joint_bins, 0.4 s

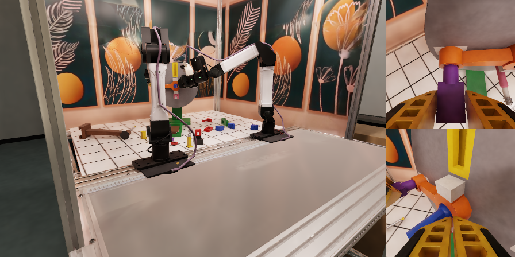R joints 51 93 65 9 36 11, 383 -2 253, 94 21 -27, 22 -98 1, 0. L joints -20 97 93 -43 8 9, 426 119 251, 58 -37 -72, -55 -83 -1, 30. Camera -667 608 328, 80 -54 -26, -55 -83 0

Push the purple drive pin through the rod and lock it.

128 128 128 128 128 128 0 129 120 110 148 129 126 53
